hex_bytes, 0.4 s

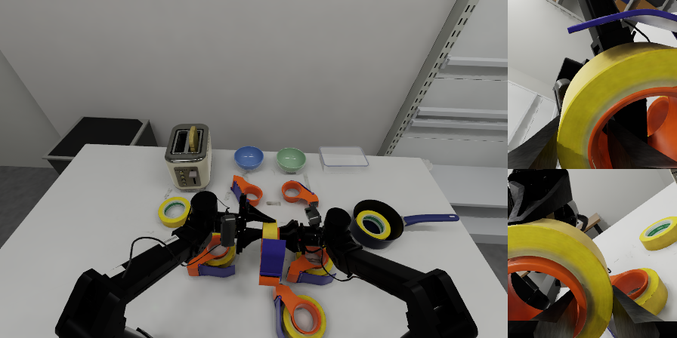R 66 644 359, -100 1 7, 6 59 81, 27. L 52 580 346, 100 3 -7, -7 87 -49, 35. Camera 802, 1 72 70, 100 -2 0

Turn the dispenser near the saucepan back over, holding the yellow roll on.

8018067FC7FA801813FFF7F97FC7FE80A7EF80CFFF
